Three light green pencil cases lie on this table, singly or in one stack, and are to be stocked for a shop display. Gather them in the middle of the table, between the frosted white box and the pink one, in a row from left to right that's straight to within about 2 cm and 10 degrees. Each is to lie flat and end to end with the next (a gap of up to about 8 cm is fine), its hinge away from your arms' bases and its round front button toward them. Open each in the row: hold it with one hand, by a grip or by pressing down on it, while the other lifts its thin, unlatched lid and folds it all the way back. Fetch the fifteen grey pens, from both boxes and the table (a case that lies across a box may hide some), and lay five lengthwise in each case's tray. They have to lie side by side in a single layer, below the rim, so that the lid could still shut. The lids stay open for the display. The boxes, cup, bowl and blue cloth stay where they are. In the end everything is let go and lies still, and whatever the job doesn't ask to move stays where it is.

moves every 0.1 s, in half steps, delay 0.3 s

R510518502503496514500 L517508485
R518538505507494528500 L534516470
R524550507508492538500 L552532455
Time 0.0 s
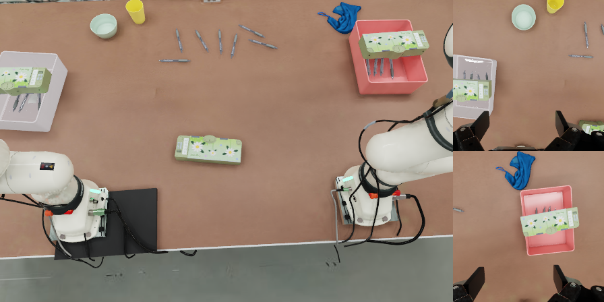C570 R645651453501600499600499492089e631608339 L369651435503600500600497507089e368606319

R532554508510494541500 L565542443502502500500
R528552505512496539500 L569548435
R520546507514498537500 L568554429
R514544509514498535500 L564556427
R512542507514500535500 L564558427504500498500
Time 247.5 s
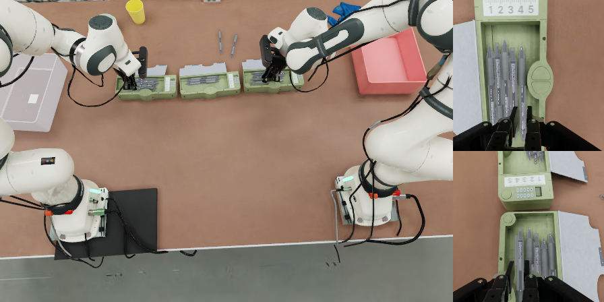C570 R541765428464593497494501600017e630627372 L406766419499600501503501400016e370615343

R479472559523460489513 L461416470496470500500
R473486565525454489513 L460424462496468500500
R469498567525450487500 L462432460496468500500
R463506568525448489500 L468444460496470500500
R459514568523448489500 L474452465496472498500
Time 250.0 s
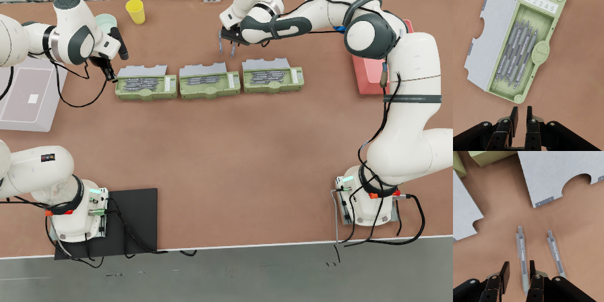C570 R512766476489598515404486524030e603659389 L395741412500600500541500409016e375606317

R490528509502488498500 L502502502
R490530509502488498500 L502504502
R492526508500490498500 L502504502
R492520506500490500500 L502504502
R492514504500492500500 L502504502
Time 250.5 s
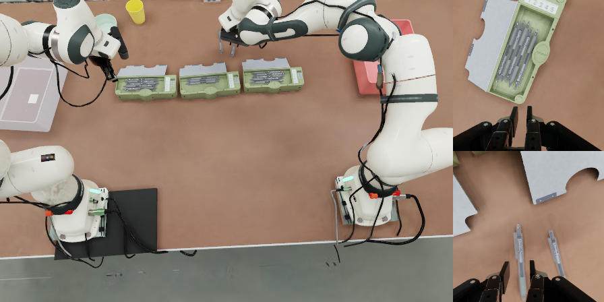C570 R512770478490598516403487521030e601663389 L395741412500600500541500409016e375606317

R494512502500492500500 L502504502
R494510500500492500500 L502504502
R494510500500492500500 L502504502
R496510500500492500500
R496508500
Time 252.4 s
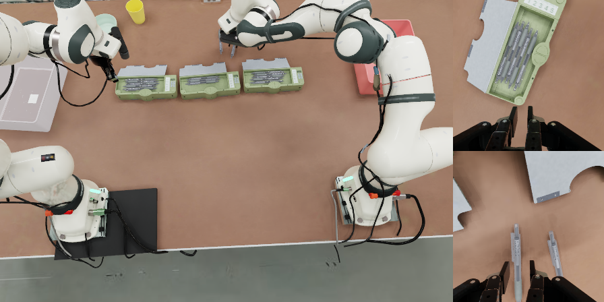C570 R511773479489598515402487517030e600667390 L395742413501600499541499409032e374606318

R494518506 L498498500502500502529
R494514504 L498498500502500502516
R496512504
R496510504
R498510504
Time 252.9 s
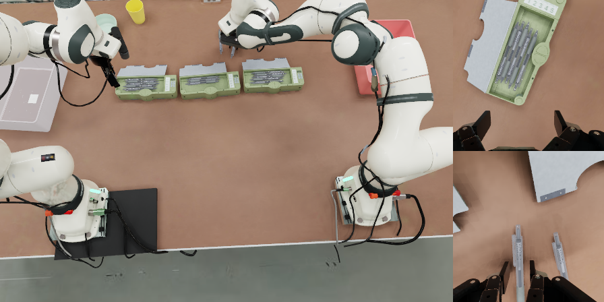C570 R511776479490598515403487518030e599669390 L395742413501600499541499409087e374606318

R498514504500502502484
R498518502500502502484
R498518502500502502484
R498518500
R500518498 L498502496
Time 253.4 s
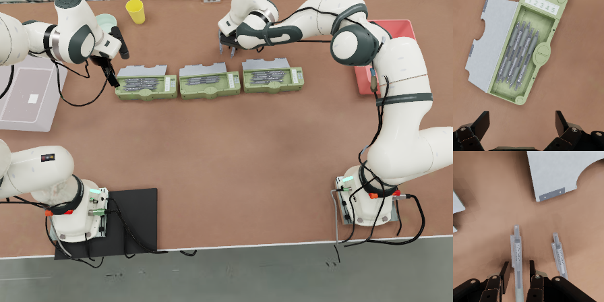C570 R511777480489598516403487518015e599670390 L395742413500600500541500409088e374606318

R500518498 L498502496
R500520498498502500486 L498502496
R500520498498502500486 L498502496
R498496496498502500487
R498470494498502500490
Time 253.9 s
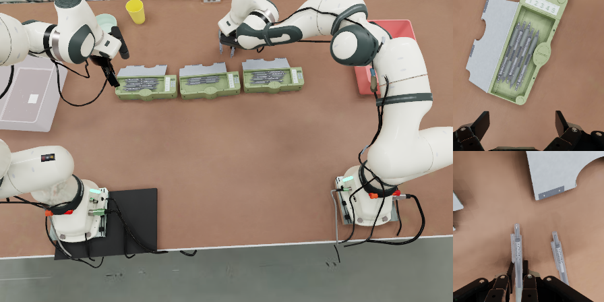C570 R510777480489598516403486518013e599670390 L395741413500600500541500409088e374606317

R493442482500518500490
R487416471502532500490
R489418473502530498490
R486416451502536496490
R489422435502542494490
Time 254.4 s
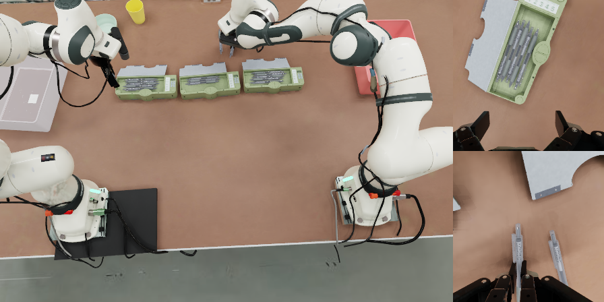C570 R509776480488598516404485522010e598669390 L395742412500600500541500409088e374606317

R486436417502550494490
R485444405504554494490
R500456426502540492490
R502464426504540494490
R500468426506544494490
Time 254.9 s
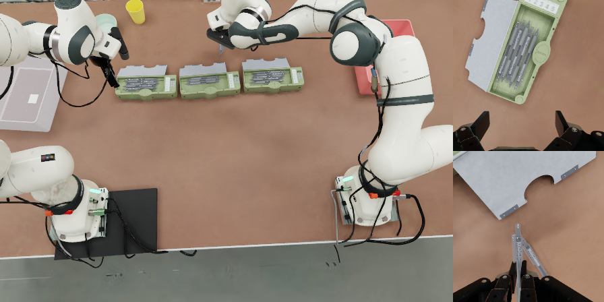C570 R500765473489597520412481544010e594662386 L395742412500600500541500409088e374606317

R509474442504536494490
R499472434508538496490
R494470428508542496490
R503470444508534496490
R497468436510538496490
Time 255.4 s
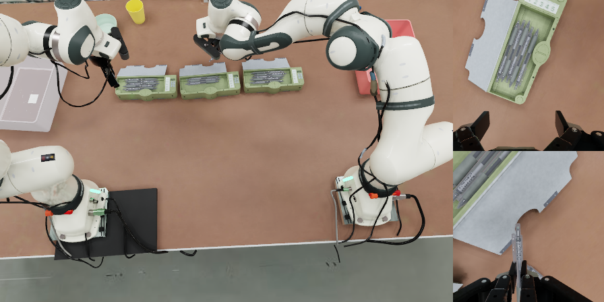C570 R493763460495597523426480564010e588655380 L395742412500600500541500409088e374606317

R495466432512542497490
R507468448510536496490
R501466440512538497490
R497466436514542499490
R506468452512534497490
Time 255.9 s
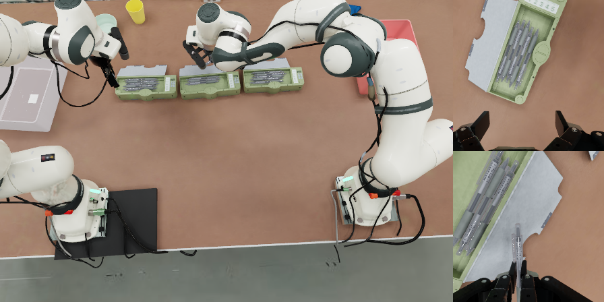C570 R487763450497596526442477578010e583653375 L395742412500600500541500409088e374606317

R501468444514536497490
R497466440516542499490
R504466456514534499490
R498470450516536499490
R497472448518540501490
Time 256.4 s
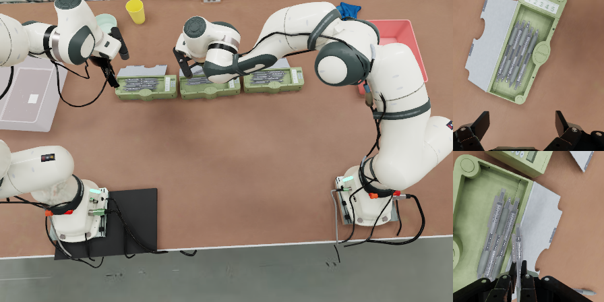C570 R480762438501596529460474588010e577651369 L395742412500600500541500409088e374606317

R502472462516534499490
R502484466516528499490
R503492476514522499490
R505498484514518499490
R505502488512516499490
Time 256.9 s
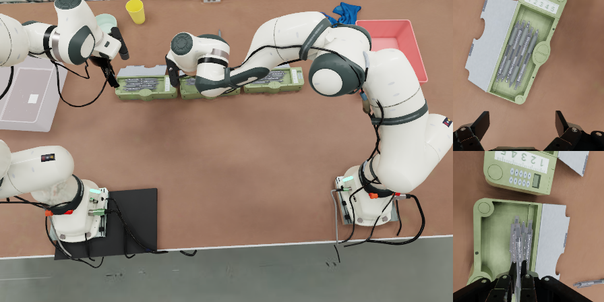C570 R475763426506594533482469593010e572651363 L395742412500600500541500409088e374606317

R504506492512514497490
R508508500512510497490
R510506508510506496490
R509504514510506496490
R507504518510504498490
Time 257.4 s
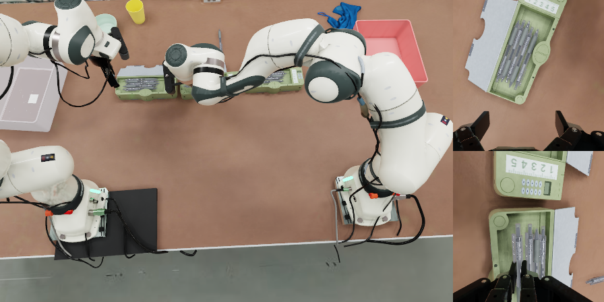C570 R473766421508594534489467594010e569652360 L395742412500600500541500409088e374606317

R505504518510504498490
R503502516510504498490
R501498516510502498490
R499492514510502500490
R499492514510502500490
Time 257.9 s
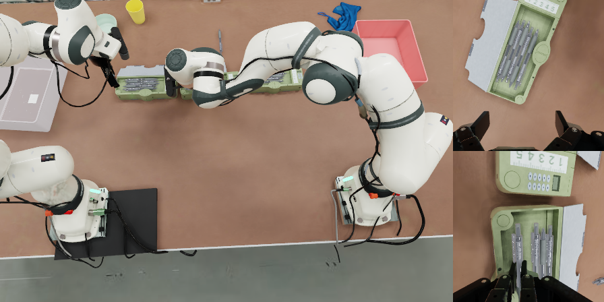C570 R474769421509594534490467594010e568653360 L395742412500600500541500409088e374606317

R499492514510502500490
R499492514510502500490
R500492510508502500490
R500492508
R500494504
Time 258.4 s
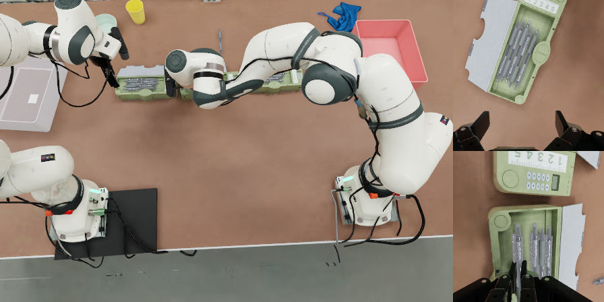C570 R474770421509593536490465593010e568653360 L395742412500600500541500409088e374606317

R502494502
R502496502
R502496500
R502496500
R502496500
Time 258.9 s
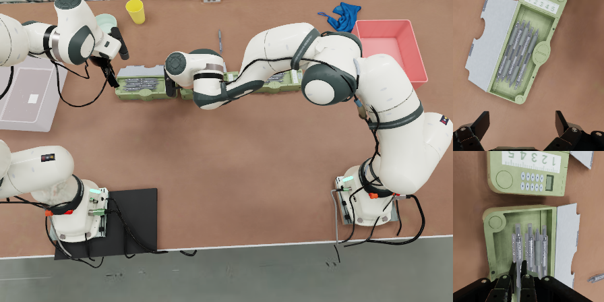C570 R474769423509592538491463592010e568654360 L395742412500600500541500409088e374606317

R504498500
R504498500
R504498498
R504498498
R504498498
R504498498
R504498498
R504498498
R504498498
R504498498
R504498498
R504498498
R504502502500500498514
R502506506500498498512
R502506508500498500512
R499506512
R497508518
R495508522
R493508520
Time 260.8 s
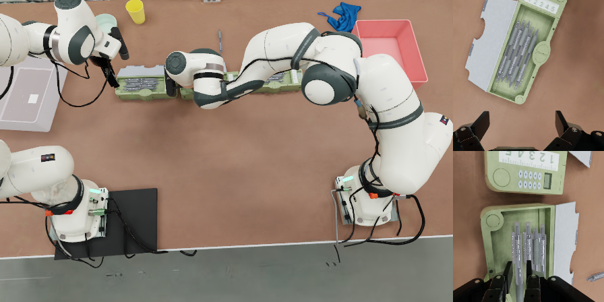C570 R475769423510592538491462592021e568654360 L395742412500600500541500409088e374606317

R489508515
R487508511
R486508509
R484496505
R484482501
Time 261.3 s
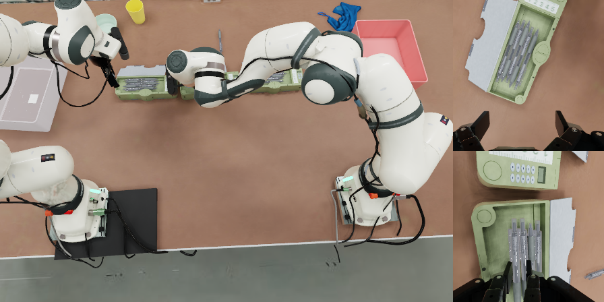C570 R476769425510592539492462592021e568654360 L395742412500600500541500409088e374606317

R484462497
R486444491
R498440510496486498500
R509442528494476494500
R522464547492464492508
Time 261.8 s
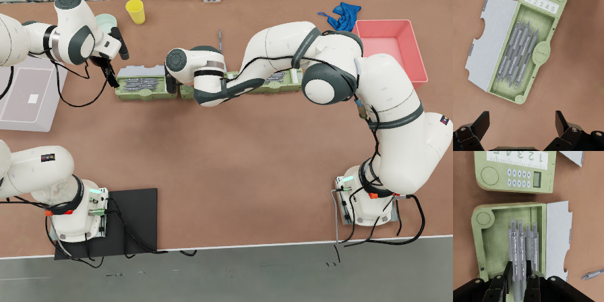C570 R474766426509591540491461592021e569653361 L395742412500600500541500409088e374606317

R531484560491456490508
R533500564491448490508
R531508564492444492500
R529510561494442492500
R527510559496442492500
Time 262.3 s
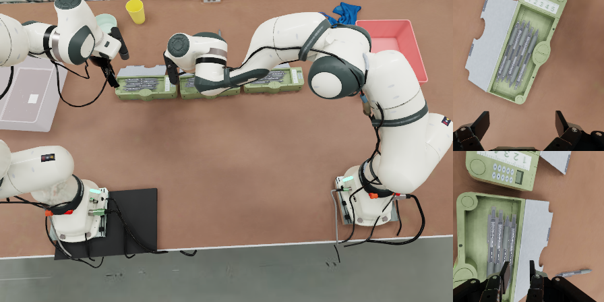C570 R476757434507591540473463589030e572650362 L395742412500600500541500409088e374606317

R525508557498442492500
R521508559498442492500
R521510559498442492500
R519512561500442492500
R517514563500442492500
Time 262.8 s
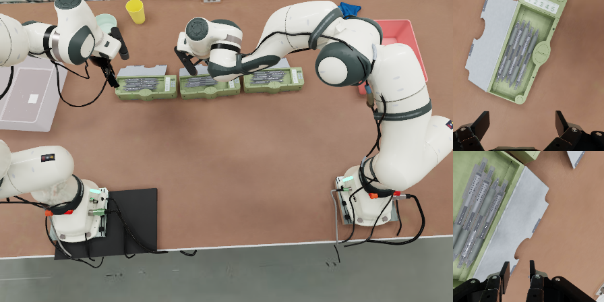C570 R483758449499592540442467574030e579649369 L395742412500600500541500409088e374606317

R515518565502444492500
R515520567502444494500
R511520571504444494500
R510522573504444494500
R508522576506444494500
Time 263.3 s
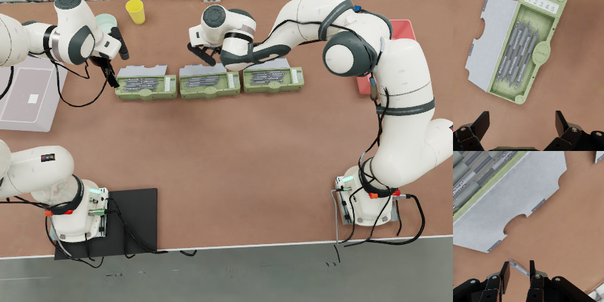C570 R489758462493591541417472548030e586650375 L395742412500600500541500409088e374606317

R504528578506444494500
R502532576508446496500
R495530558506460498500
R490536546504474502500
R486540531502484504500
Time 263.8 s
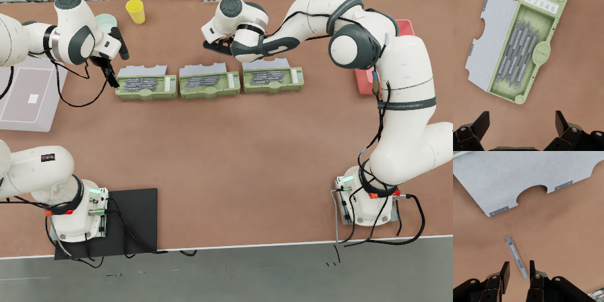C570 R495761476485590540403479512030e592655382 L395742412500600500541500409088e374606317

R483538525502488504500
R485536523500490504500
R487532523500492504500
R487528523500492504500
R487526523500494506500
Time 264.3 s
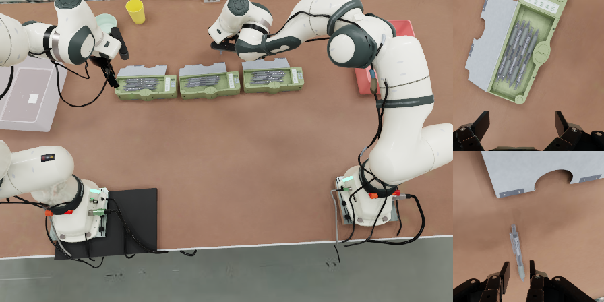C570 R497766481482590540402480500030e593661385 L395742412500600500541500409088e374606317

R487526521500494506500
R489526521500494506500
R489522519500496506500
R489518515500496506500
R489512513500496506500
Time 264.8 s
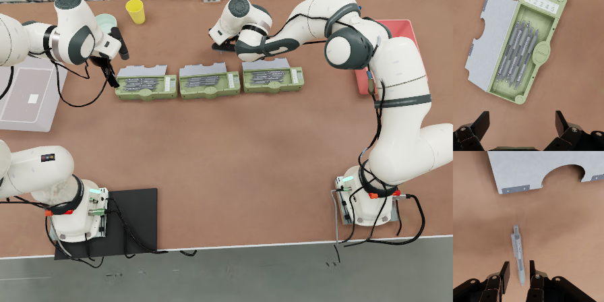C570 R497769483482590540402481497030e593665386 L395742412500600500541500409088e374606317

R489510511500498506500
R489508511500498506500
R489508511500498506500
R492510510
R494508508
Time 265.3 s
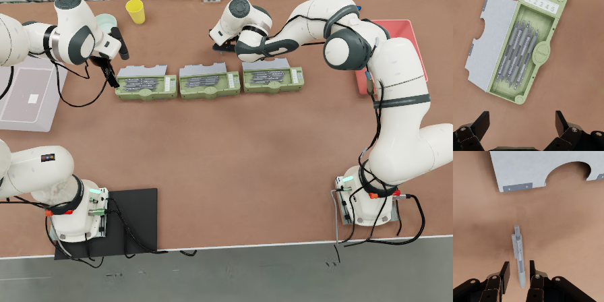C570 R496771483481590540402481496030e593667387 L395742412500600500541500409088e374606317

R496506504
R496502500
R496498498
R498496498
R500496498
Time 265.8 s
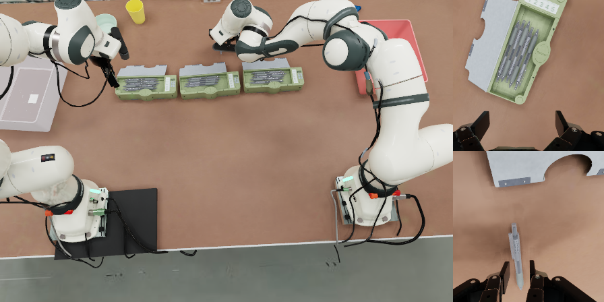C570 R496772485478589539403478496030e594669388 L395742412500600500541500409088e374606317

hold
R504498498
R504498498
R502498498
R502498498
R502498498
R504498498
R504498498
R504498498
R504498498
R504498498
R504498498
R504498498
R506500494490496502500
R506502490480494503500
R505504486470490509500
R501504486463490512500
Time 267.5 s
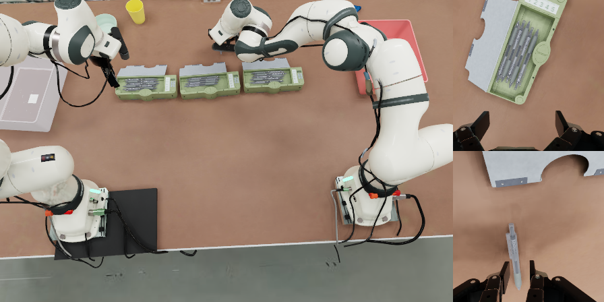C570 R495772485478589539402478495030e594670388 L395742412500600500541500409088e374606317

R494510494471494515500
R486520503479498513500
R482532507487500513500
R478538505491500512500
R478536505491502512500
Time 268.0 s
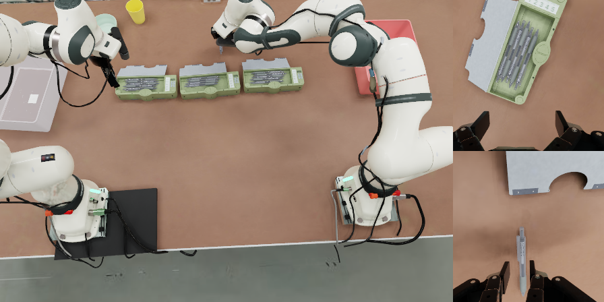C570 R498770483477594525403478492030e597670390 L395742412500600500541500409088e374606317

R480530505494502510500
R480522507494502510500
R480520507494502510500
R482518507496502510500
R484520507494502510500
